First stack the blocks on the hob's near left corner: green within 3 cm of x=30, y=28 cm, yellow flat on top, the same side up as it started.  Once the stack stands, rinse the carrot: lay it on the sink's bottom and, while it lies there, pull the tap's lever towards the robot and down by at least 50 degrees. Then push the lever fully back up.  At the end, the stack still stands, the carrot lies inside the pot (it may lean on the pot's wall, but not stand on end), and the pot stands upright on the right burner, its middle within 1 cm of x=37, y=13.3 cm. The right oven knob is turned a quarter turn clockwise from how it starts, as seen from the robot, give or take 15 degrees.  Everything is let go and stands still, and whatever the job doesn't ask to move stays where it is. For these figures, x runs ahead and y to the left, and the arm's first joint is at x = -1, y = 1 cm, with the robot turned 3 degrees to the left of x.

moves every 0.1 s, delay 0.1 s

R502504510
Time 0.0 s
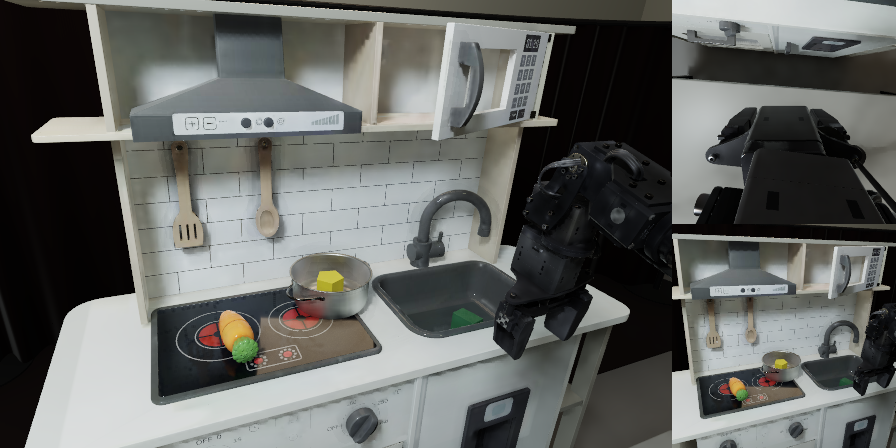C522 R548565332498599513411504454056

R503507519500498501500
R506514536500498502500
R509521547500498502500
R511524553499498502500
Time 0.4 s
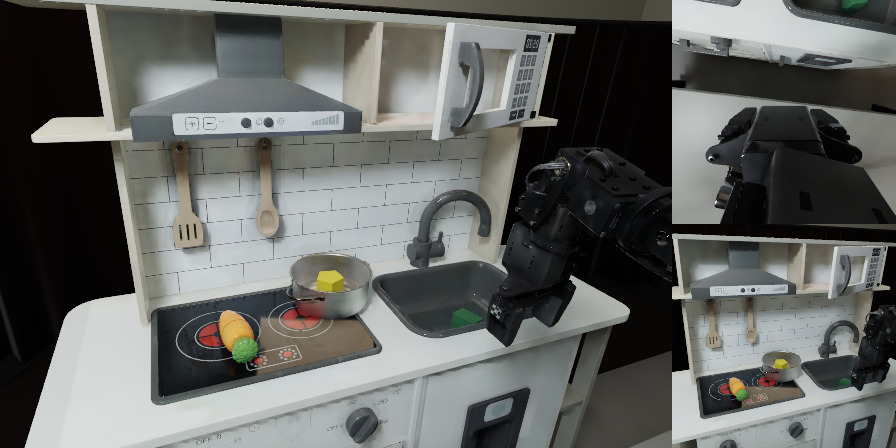C522 R549568343497599516414506449056

R511525555499497503500
R511526555499496503500
R512524557500496503500
R511524556500496503500
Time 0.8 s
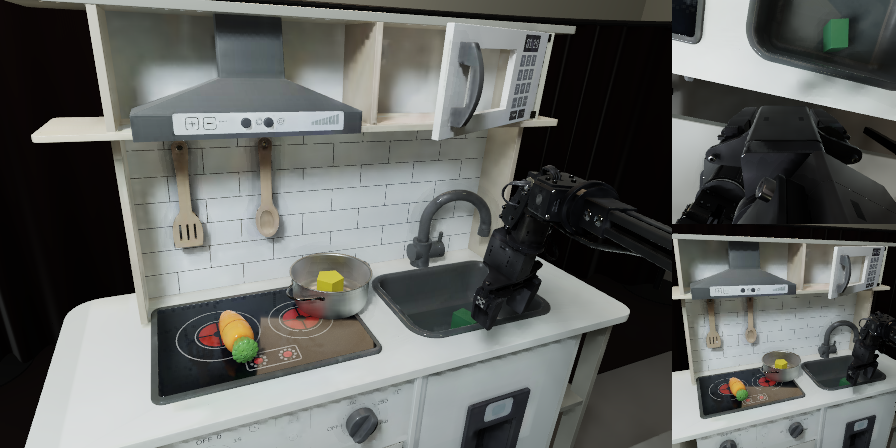C522 R553578364493598516419504442056

R511524555500496503500
R509522548499497503500
R509520542499498502500
R506519530
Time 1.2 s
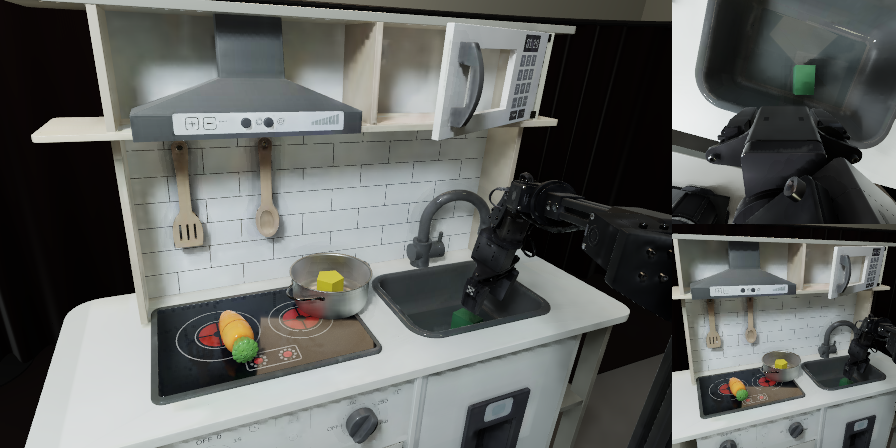C522 R556587384489598515423502436056

R503519520500500502500
R500515512
R499512508
R500506504
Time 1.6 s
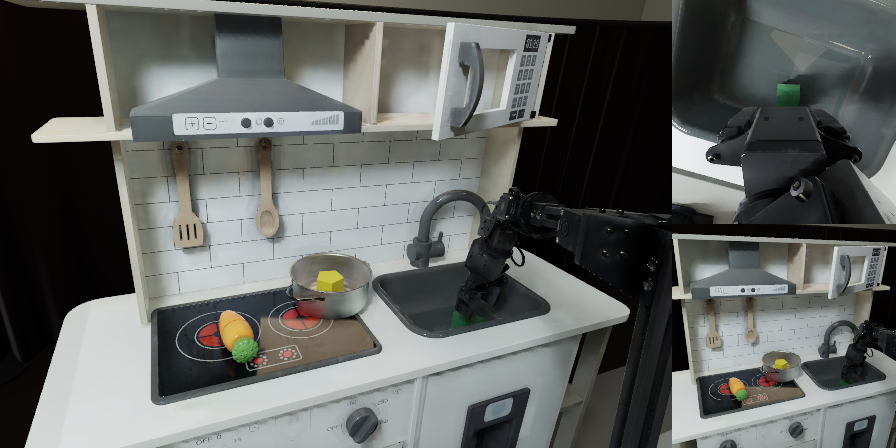C522 R557594391488598515423500436056

R500502502
R500498502
R500498502
R500498502
R500498502
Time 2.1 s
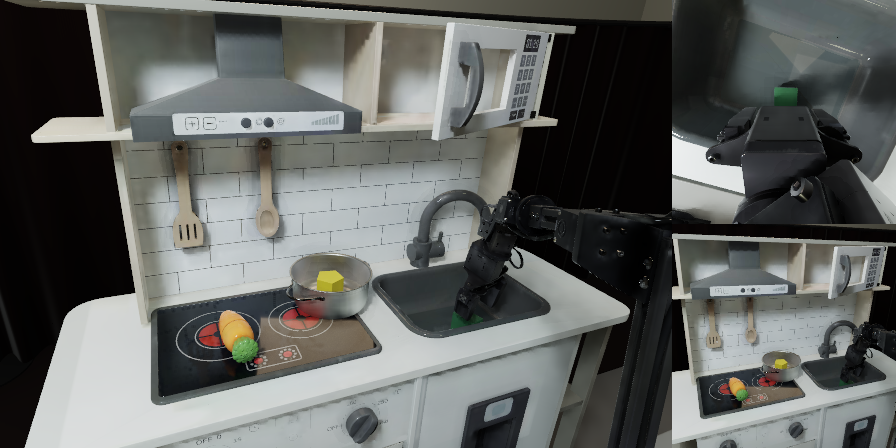C522 R557595392488598515423501436056

hold
hold
R499507503
R496515504
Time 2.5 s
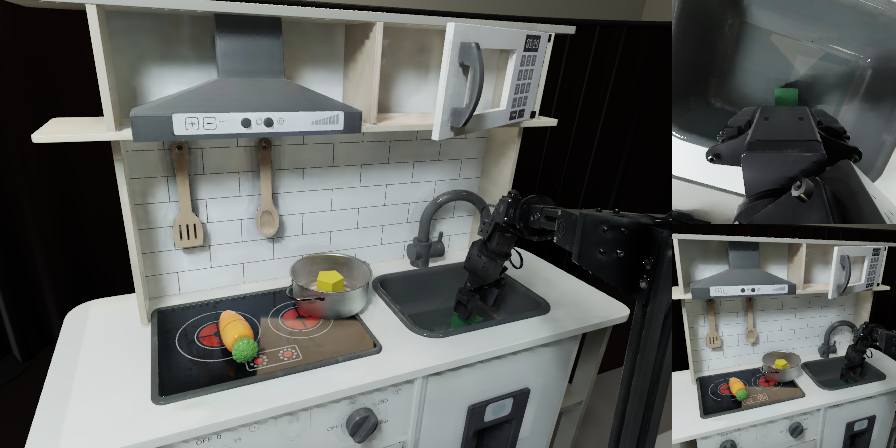C522 R556595392488598516423501436056

R495520504
R495522503
R495520501
R496515500
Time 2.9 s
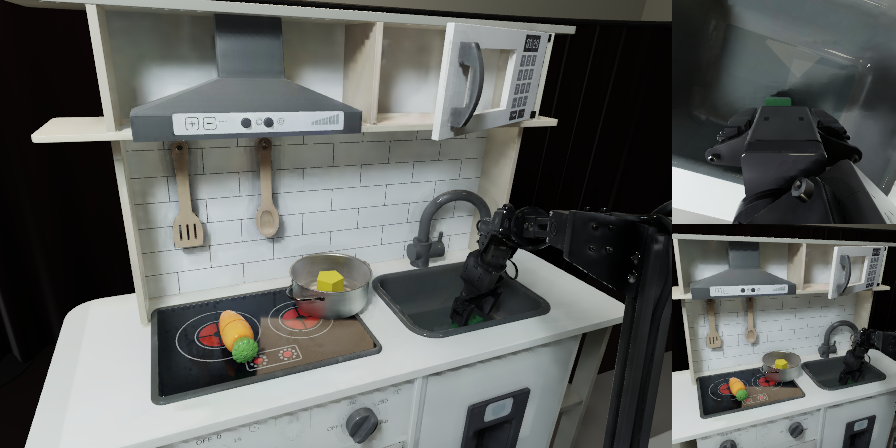C522 R557601395488598518422502437056

R496508499499498500460
R496504498499498500460
R497502498499499500460
R497502498499499500475
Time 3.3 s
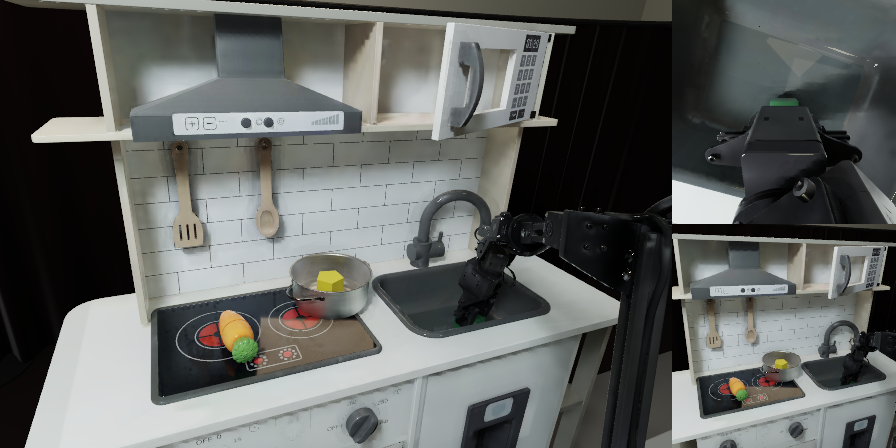C522 R557604395488598518422502437025

R496502498499499500476
R497502498499499500476
R497501499
R497501499
R497501499
R498501499
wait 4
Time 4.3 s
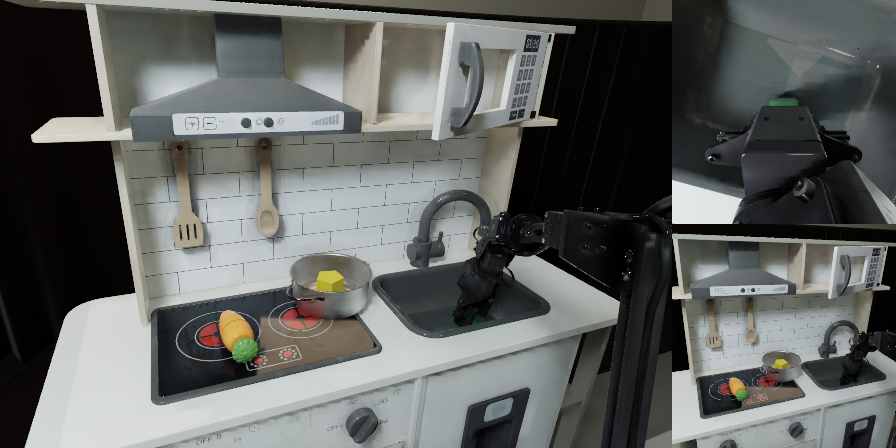C522 R556604395488598518423502436025

hold
hold
R501488500
R501475500
R498467498
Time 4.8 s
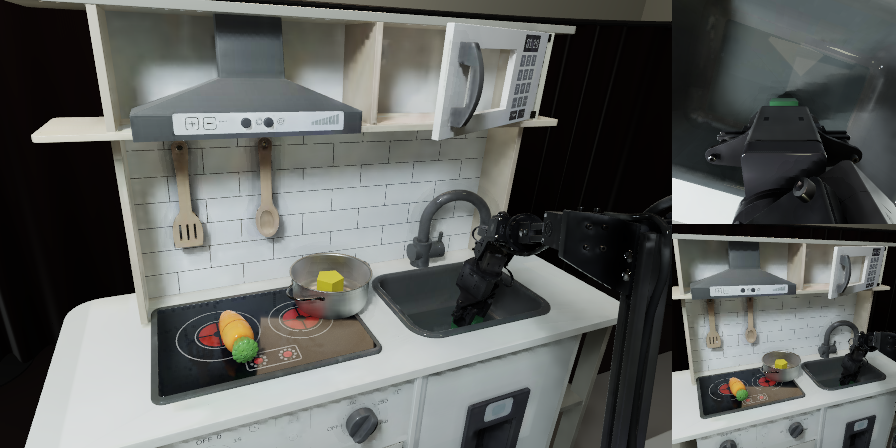C522 R555603394487598514424499436026

R496465499503501500490
R484464488504501500490
R473465477504500500490
R461465469504498500490
